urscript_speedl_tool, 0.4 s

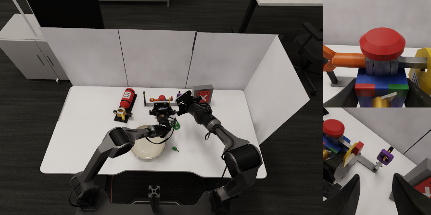R 123 811 580, -27 59 76, 81 -29 52, 36. L 13 911 624, -2 39 92, 100 0 3, 48. Camera 1028, 1 83 55, 100 -1 0

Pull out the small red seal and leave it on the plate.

speedl(in_tool([0.028, 0.001, 0.060, 0.84, -0.01, -0.17]), a=5) # right
rq_move(164) # right
speedl(in_tool([0.000, 0.000, 0.000, 0.00, 0.00, 0.00]), a=5) # left
rq_move(160) # left
